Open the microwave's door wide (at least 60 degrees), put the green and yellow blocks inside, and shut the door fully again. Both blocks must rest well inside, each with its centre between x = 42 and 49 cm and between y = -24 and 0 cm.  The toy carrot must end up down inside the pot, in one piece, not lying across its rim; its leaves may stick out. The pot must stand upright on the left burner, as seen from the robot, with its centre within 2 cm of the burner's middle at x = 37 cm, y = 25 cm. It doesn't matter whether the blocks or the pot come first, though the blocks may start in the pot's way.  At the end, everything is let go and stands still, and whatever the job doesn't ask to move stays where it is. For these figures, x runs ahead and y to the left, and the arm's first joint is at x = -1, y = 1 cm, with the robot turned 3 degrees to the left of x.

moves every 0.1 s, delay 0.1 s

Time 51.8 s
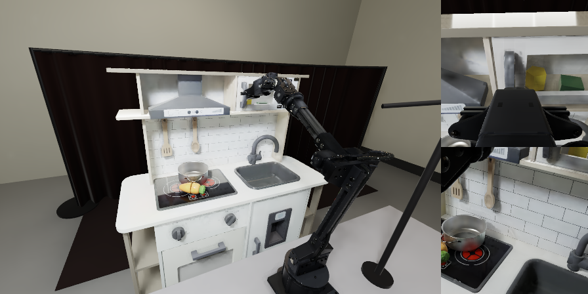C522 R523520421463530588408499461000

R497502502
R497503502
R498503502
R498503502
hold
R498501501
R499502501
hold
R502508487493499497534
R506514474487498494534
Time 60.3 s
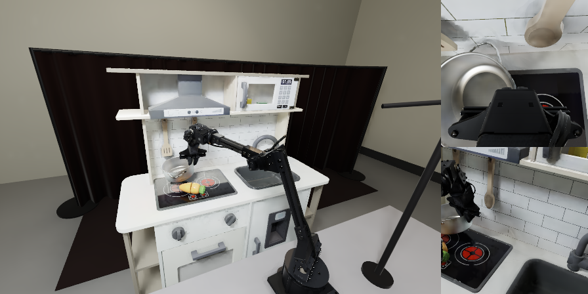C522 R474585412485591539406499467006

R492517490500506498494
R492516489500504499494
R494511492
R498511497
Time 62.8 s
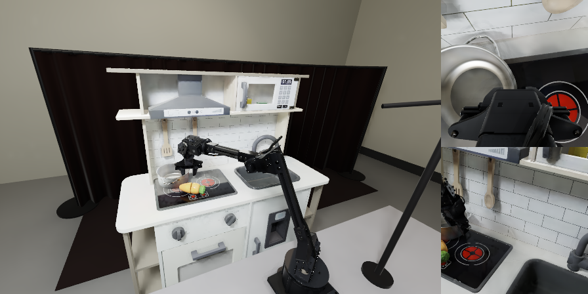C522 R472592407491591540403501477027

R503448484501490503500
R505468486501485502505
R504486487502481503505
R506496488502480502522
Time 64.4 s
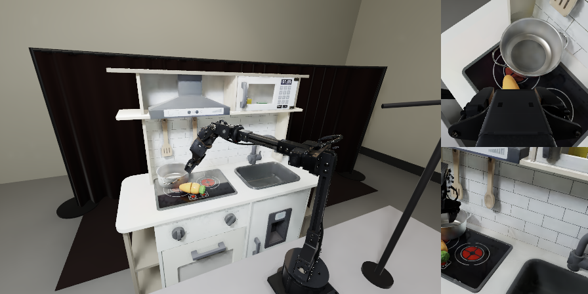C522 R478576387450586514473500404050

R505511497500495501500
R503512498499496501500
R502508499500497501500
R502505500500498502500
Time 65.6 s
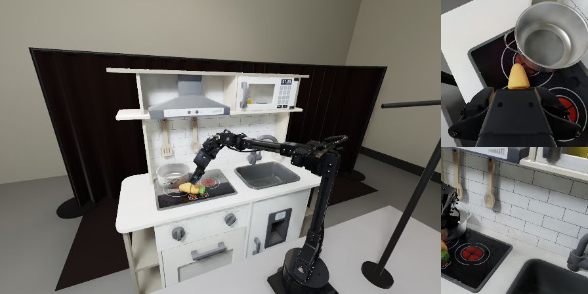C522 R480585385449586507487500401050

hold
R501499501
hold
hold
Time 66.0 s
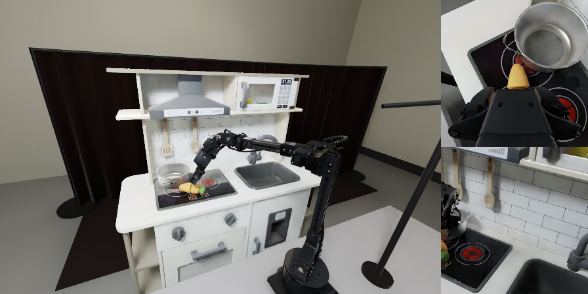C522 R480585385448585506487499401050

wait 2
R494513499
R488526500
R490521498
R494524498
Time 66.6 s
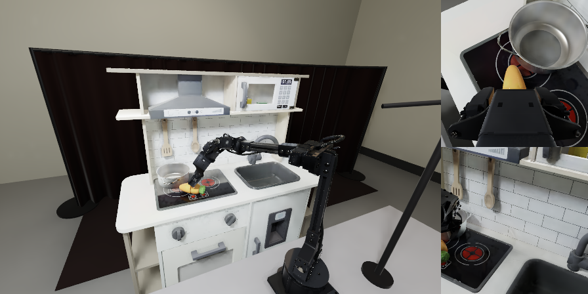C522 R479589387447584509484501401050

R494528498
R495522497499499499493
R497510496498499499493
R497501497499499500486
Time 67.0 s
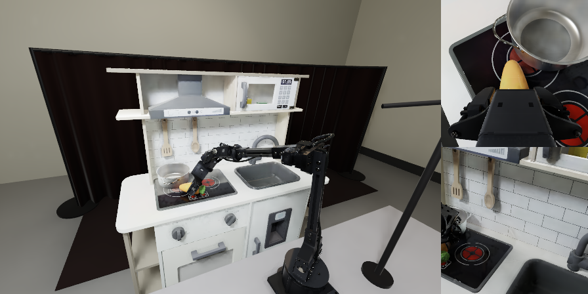C522 R478597387447584508484500401044

R498502497500499500486
R498502497500499499486
R498501498500500500486
R499501498500500500493
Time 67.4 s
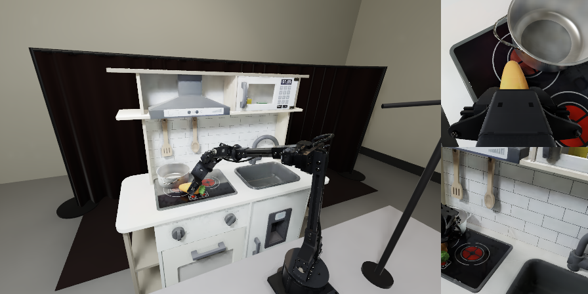C522 R477597387447584508485500401037

R499501499500499499493
R500488497500499499493
R501474496
R501461495
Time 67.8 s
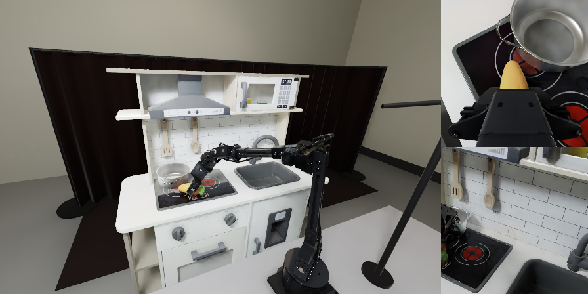C522 R478596385448585506485498401037

R502449497
R502467499
R500486500
R501497501
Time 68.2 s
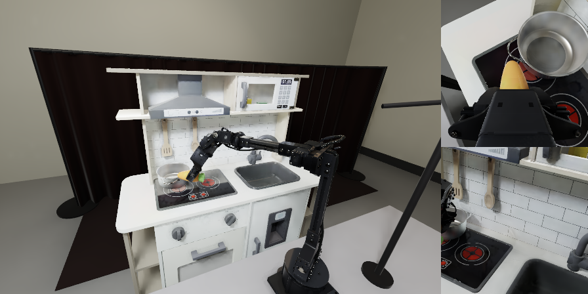C522 R478583384447585506486498401037

R501497501
R501498501
R501498501
R501498501
R500498500
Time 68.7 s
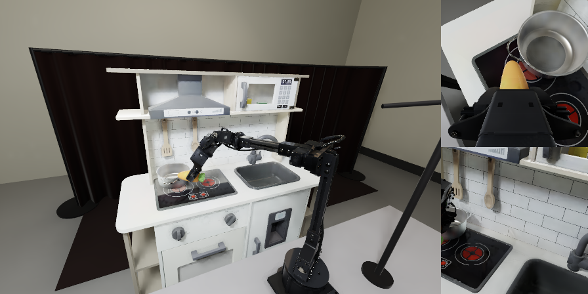C522 R478583384447585506486498401037

R500498500
hold
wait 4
R489499511500508501490
R477497521500516501490
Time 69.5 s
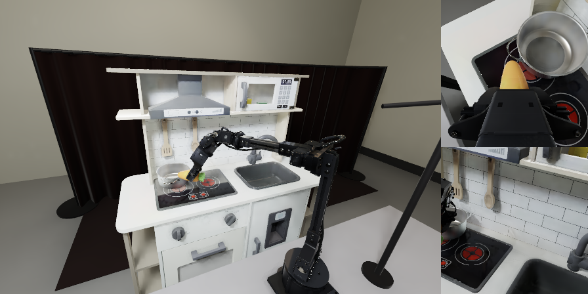C522 R477581385447584509480499402037

R482501513499510499490
R480507513499510498490
R475503520500515499490
R481505515500510500490
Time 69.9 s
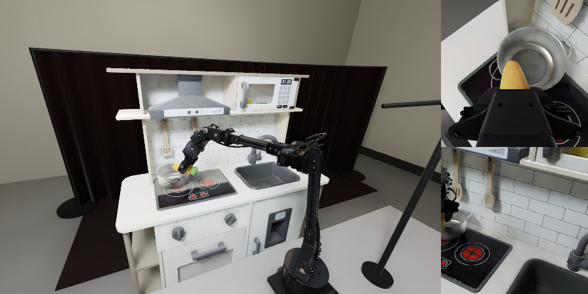C522 R468579393450584521460499408037

R480507515499510499490
R476504521499516499490
R480506514499510499490
R486522507499504498490
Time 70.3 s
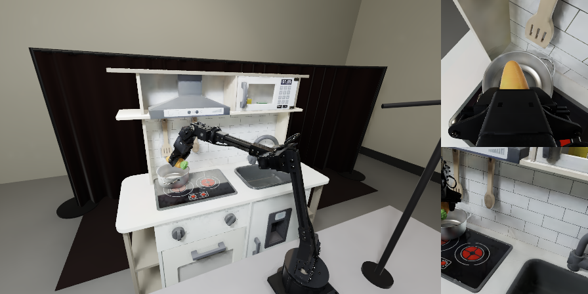C522 R461578400453584529446499416037

R490528507499505499490
R491529506499504499490
R493522503499502499490
R496519501
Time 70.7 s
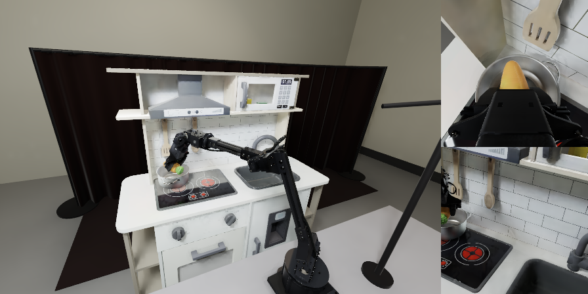C522 R458585402455584531441498419037

R498518500
R499517500
R499515500
R500514500
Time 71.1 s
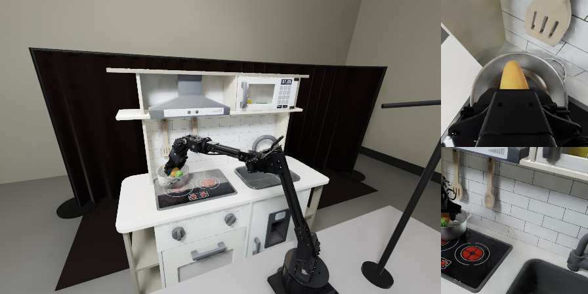C522 R457589403455584531441498419037

R500514500
R499514499
R500514500
R500511500
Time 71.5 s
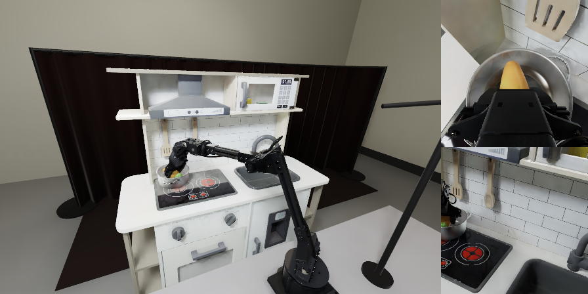C522 R457593403455584531441498419037

R500507500500500499514
R499506499500500499511
R500506499499500499507
R500506498
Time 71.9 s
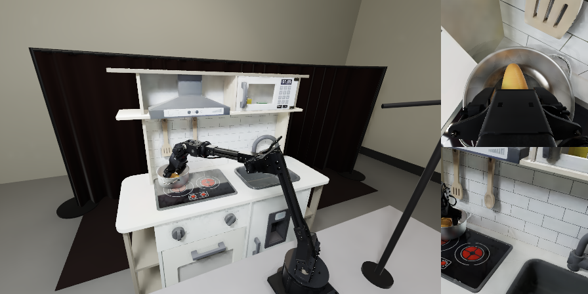C522 R457594403456584531440499420047

R500505499
R500504500
R500504500
R500502500
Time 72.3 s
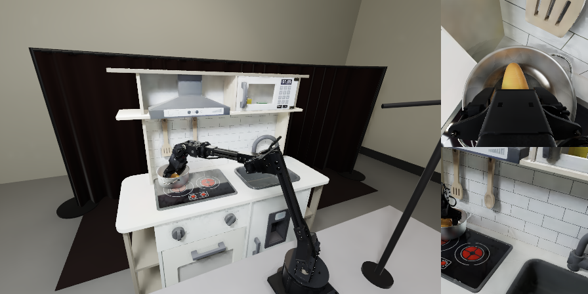C522 R457594403456584531440499420047

hold
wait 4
R503483497
R507466495
R512462497500506500500
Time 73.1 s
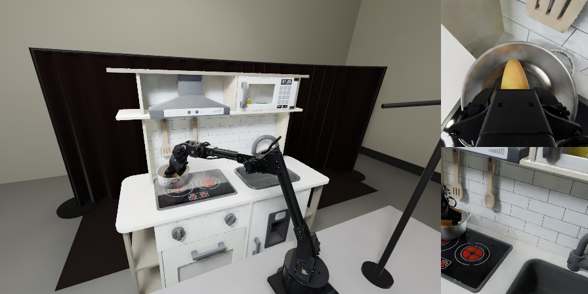C522 R458594402459586529440499420047

R514459501501512501500
R516475507500516499493
R515489510499518498493
R510496507499511498493
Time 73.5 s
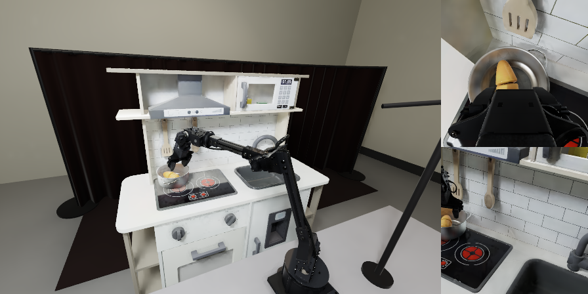C522 R463583402466587534427499431043

R508496508499509499491
R510497508498512499492
R510498509499512499500
R506498506500507499500
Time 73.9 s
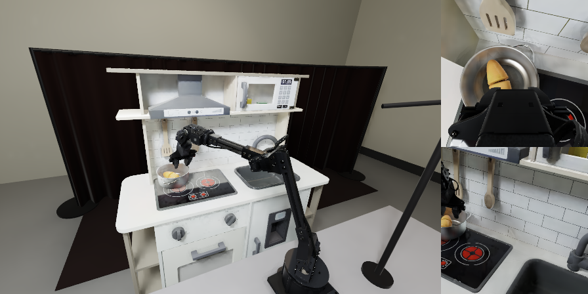C522 R466583403472589536419498442032

R506498506500507499494
R508498507499509500494
R508499508499509500500
R510497509499509499500
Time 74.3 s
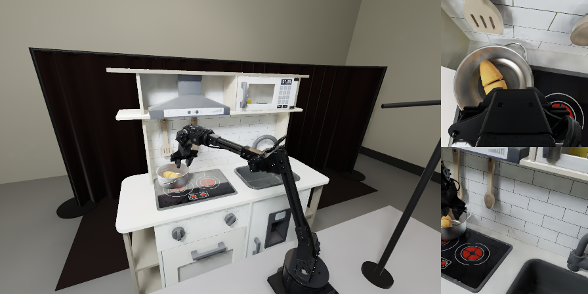C522 R468583404477590537413498451027

R509497509499509499500
R506498506500505500500
R504498504
R503498503
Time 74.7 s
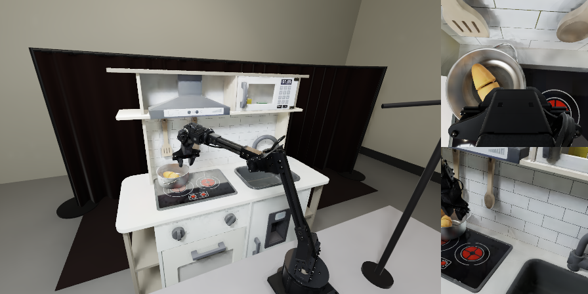C522 R469583406480591537410499456027

R503497504
R503496504
R503498503
R501499502
hold
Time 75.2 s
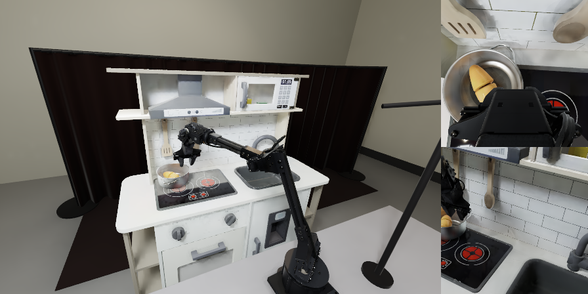C522 R470583407481591537410499457027

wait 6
R500512504
R500523508
R501528507
R500530504
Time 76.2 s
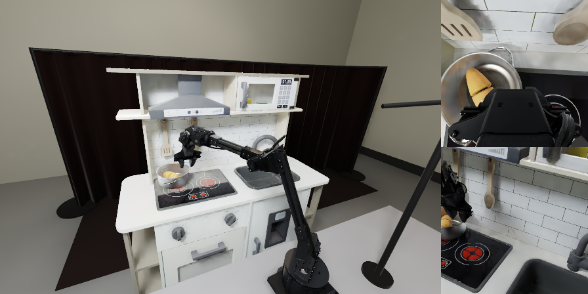C522 R470586409480590539410498457027

R500519501
R500508500499500498473
R500503500500500499473
R499503500500500500487
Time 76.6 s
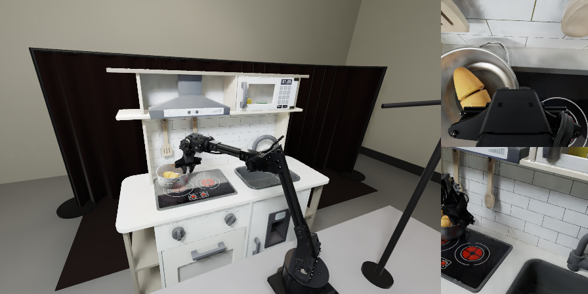C522 R470592410481590538409499458010

R499503499500500500492
R499502499500500499492
R499503499499500499492
R500493499
R500485498
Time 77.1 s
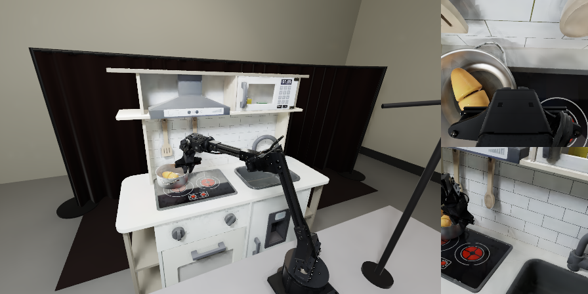C522 R470592410481591538409499458008

R500477497
R500468497
R498476498502499502492
R498488499
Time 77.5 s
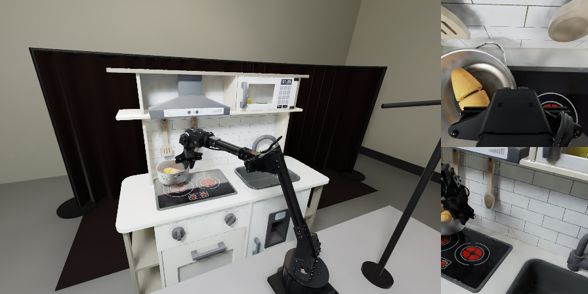C522 R471586409484591537408500460008

R499493498
R500493499
R500493499
R499494499
R499496499
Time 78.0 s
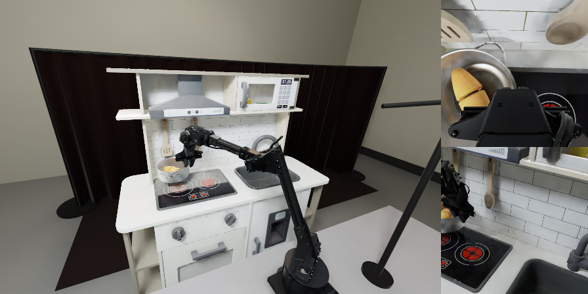C522 R471585409484591538408500460008

R500497500
hold
hold
hold
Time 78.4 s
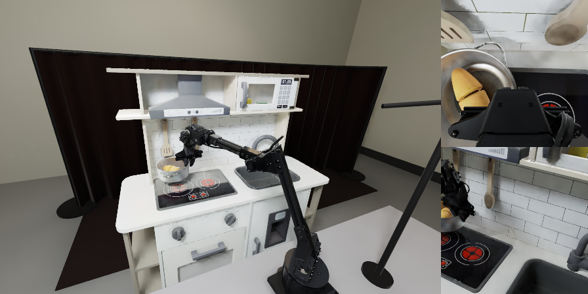C522 R471585409483591538408500460008

hold
R505501489
R510502480
R508499484
R503505487
R503513489
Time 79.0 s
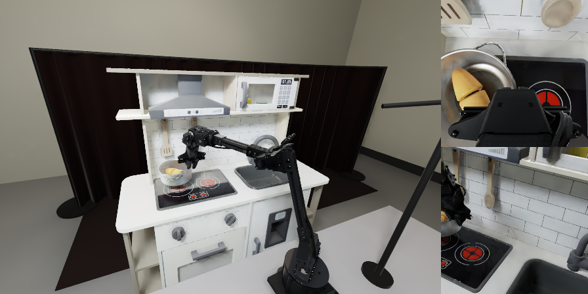C522 R474585404483591538409500459008

R504515488499500500493
R502511490
R501507493
R500506496
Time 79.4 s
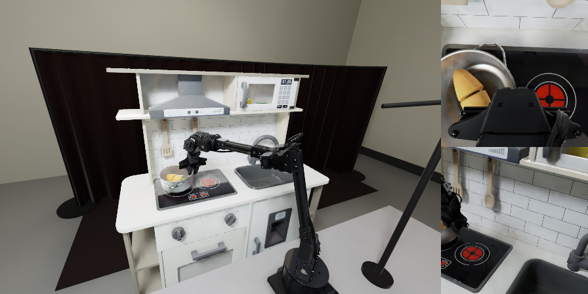C522 R476589401483591538409500459007

R499509498
R500510498
R499510498
R499510498
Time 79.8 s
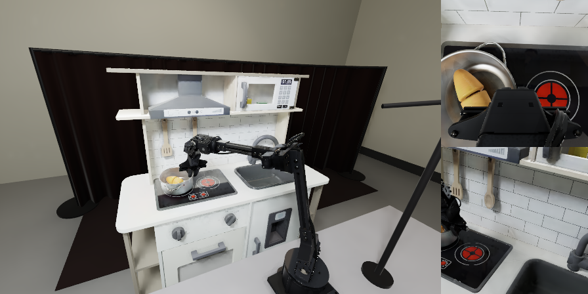C522 R476591401482591538409499459007

R500511498
R501510498499500498521
R501509498499500498521
R501509498499500498516
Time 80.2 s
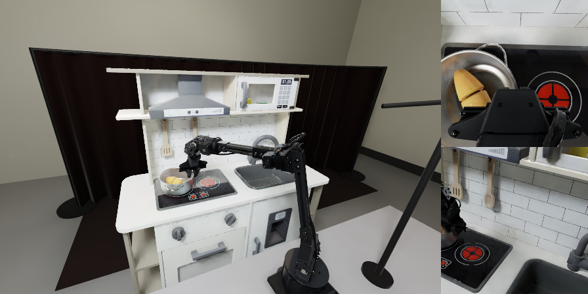C522 R476591401480590539409498459019

R500508498
R500507498
R500507498
R500505498
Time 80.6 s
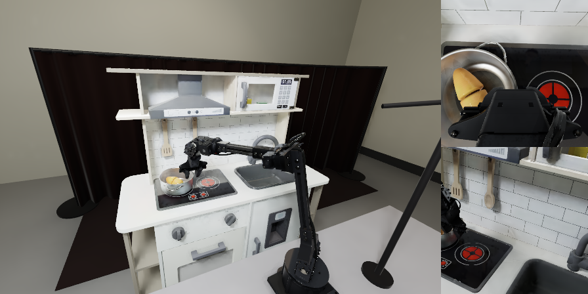C522 R476592400481590539409498459028

R500503499
R500502500
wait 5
R501487497
R502473495
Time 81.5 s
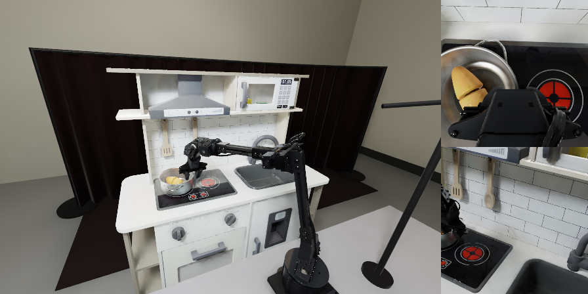C522 R476593400482591538409499459028

R507461491
R512450488
R521454484501499502513
R528459483501499502513
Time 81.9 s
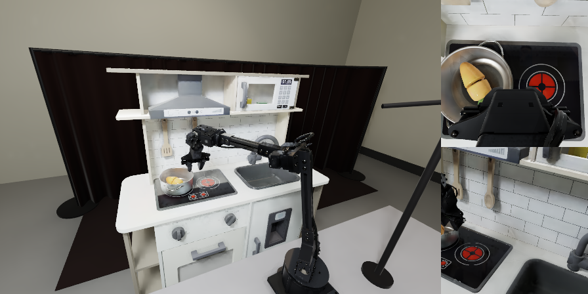C522 R480580397484591538408501460030

R533462482501499501518
R536465481500499501512
R522478488500499501506
R508490495
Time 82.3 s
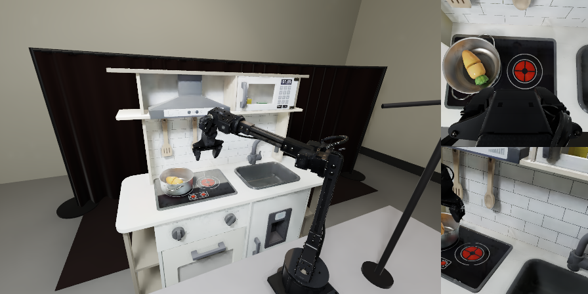C522 R491564389481589541409500458050

R503498500
R502500500
R503500500
R502499499
hold
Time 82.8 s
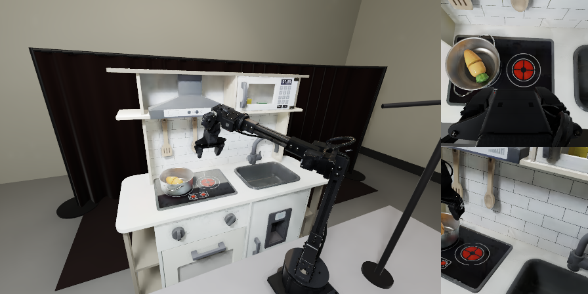C522 R491564389482590540409500458050

hold
hold
hold
hold
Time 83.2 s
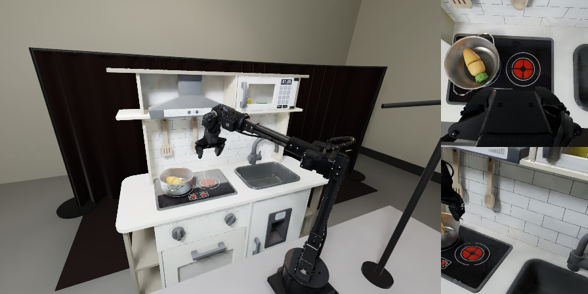C522 R492565389482590540409500458050

hold
hold
hold
hold
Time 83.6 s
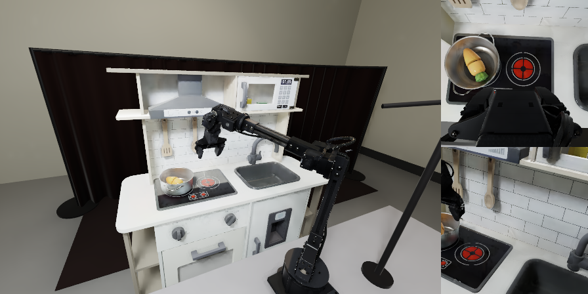C522 R492565389482590539409500458050

hold
hold
hold
hold
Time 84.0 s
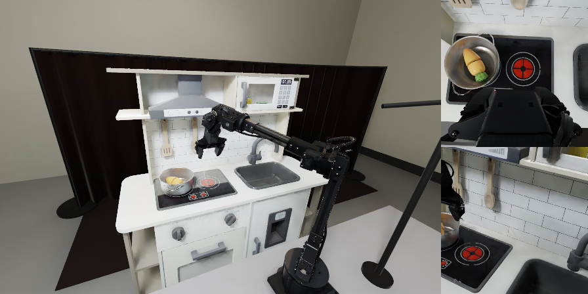C522 R492565389482590539409500458050

hold
hold
hold
hold
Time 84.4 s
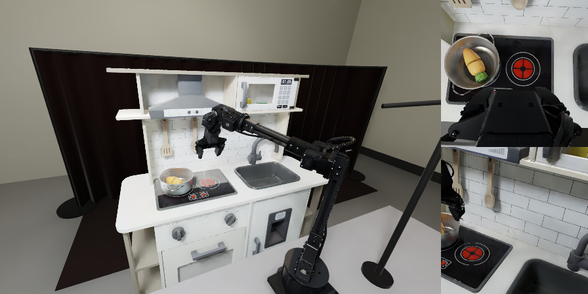C522 R492565389482590539409500458050

done
